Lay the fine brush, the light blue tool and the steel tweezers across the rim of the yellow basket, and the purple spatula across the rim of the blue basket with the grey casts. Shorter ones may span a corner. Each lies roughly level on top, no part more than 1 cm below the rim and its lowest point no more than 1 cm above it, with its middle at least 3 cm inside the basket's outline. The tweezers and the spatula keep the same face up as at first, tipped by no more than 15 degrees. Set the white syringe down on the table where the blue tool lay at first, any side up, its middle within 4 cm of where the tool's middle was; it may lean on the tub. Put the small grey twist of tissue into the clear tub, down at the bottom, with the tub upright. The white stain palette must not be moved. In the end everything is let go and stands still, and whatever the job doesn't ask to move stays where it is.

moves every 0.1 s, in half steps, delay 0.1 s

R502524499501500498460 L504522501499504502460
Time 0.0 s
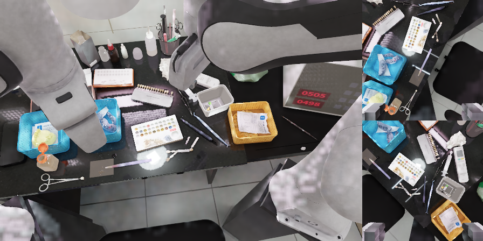C561 R512605339500600501557499582079e606520274 L450609309499600499560500420078e361519242

R506546498501502496460 L507544502497510505460
R506568498502502493460 L512566505495512505460
R506570500504502493481 L514568507495514505478
R506570498504502493500 L512568507495514505500
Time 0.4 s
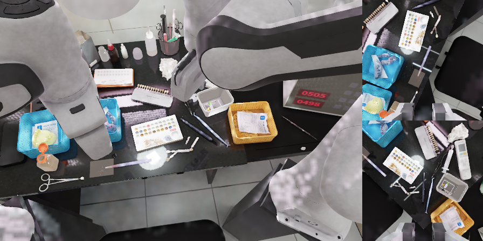C561 R513616339504600502558496581017e602518276 L452620309494600496553500415016e368516247

R504546499 L510542506499508504500
R504546501501500496500 L510542506499508504500
R506554500503502495500 L510550506497512505500
R508576498504502493500 L514572505496514507500
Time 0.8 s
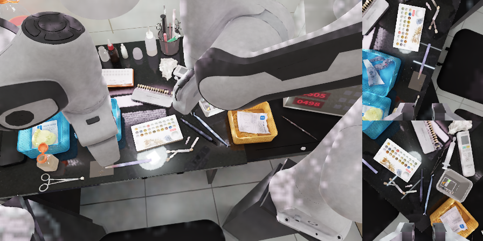C561 R514626338508600502559494581018e597516279 L453628310491599495547500412017e376514254

R502550499 L512550507497508505500
R502544501503502495500 L510540506499508504500
R504554501502502493500 L510548506497512505500
R508578498502502491500 L512574505496514507500
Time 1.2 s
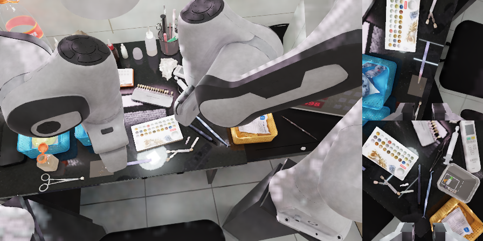C561 R516637338512599504559490580018e588514284 L455639311486599494540500408017e387513262

R502550501 L514550505499510504500
R503540503503500497500 L512538505499510504500
R506552498503502495500 L509546504500512506500
R507574496502502493500 L510568506498512509500
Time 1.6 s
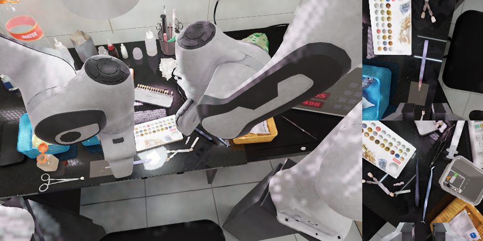C561 R517648337516599505560486579018e577513291 L457650311481598494532500405017e399515269

R502552499 L512552507499508504500
R499532504503500497500 L510532506499506502500
R502530499 L507526504499508504500
R503538497501502496500 L505536503499508504500
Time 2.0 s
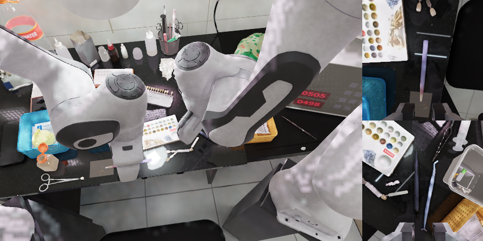C561 R519660337520598506560483578018e566515301 L458661312476597494525500403017e409519277

R500532500 L509530502
R499520502 L505518503501504502500
R501518502501500498500 L502514501
R502518501 L505516503
